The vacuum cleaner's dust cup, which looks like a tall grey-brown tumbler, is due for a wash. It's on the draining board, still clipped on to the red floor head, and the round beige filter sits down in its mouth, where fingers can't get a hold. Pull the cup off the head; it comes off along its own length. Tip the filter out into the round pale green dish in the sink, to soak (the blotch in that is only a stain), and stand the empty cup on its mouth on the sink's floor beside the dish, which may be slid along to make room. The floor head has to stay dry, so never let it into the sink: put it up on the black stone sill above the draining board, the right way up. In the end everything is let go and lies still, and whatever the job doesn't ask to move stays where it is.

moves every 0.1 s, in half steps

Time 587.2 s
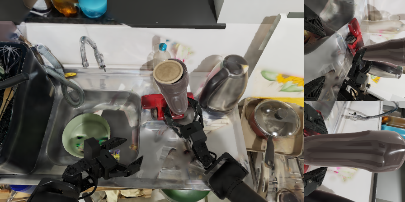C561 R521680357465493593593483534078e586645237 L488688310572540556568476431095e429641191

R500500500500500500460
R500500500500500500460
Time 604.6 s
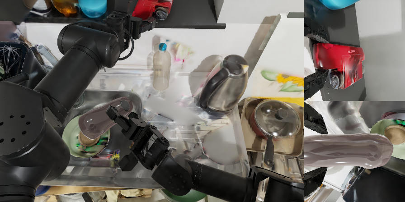C561 R464673343442530576438423483079e577640258 L488628412523545586597500474066e452582274

R490486501506498494490e498488526
R487486498504496494490e499488528
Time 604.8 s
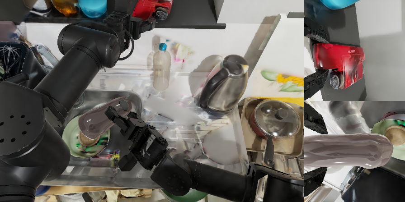C561 R463672343442531576437425482079e577639259 L488628412523545586597500474066e452582274

R490486501504496494490
R494488502
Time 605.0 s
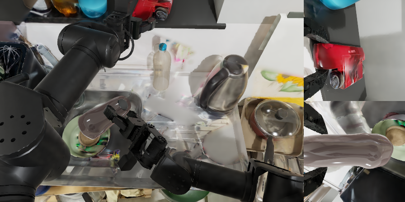C561 R462671343442531575436426481079e577638261 L488628412523545586597500474066e452582274

R496494501
R498496501
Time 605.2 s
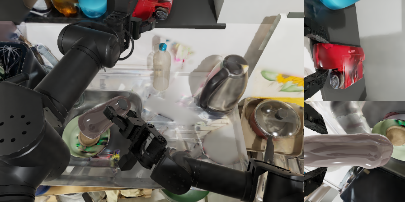C561 R462671343442531575435426481079e577638261 L488628412523545586597500474066e452582274

R498496501
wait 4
R497494484506498485490 L500498500500500500530
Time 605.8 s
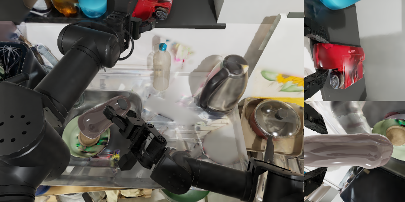C561 R462670343442531575435426480079e577638261 L488628412523545586597500474066e452582274

R495490466509494472490 L500498500500500500530
R487484456511488469490 L500496500500500500527
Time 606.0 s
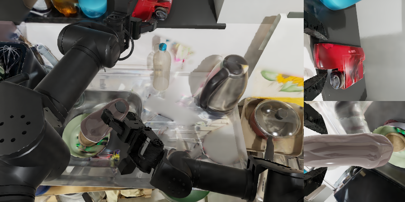C561 R461670339444535575427436476079e578637263 L488628412523545586597500475086e452582274

R490482459513488468490 L501494502500500500514
R496482461513488468490 L496480480
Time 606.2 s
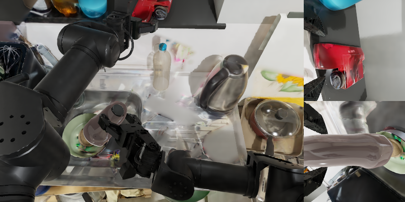C561 R461669334446539575421447470079e579635266 L487628411522545586597500475095e450582274

R495482460513488468490 L490468459
R497484461513486470490 L489454447
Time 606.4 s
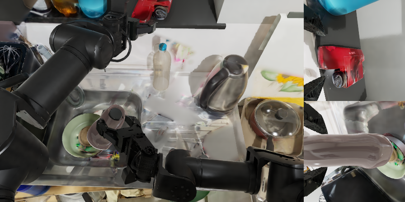C561 R460667330447542574417457465079e579634269 L485625407521546586597500476095e441581272

R499488460514484472490 L496450442
R503492478509490484490 L502464461
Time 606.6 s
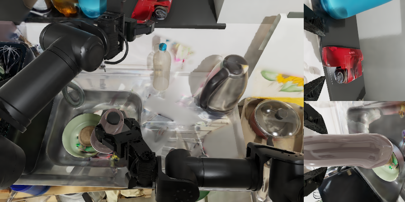C561 R460666327447543573415466459079e580632271 L484621402522545586597500476095e433579270

R506496481508492487490 L499462465
R509500476509488482490 L496456455
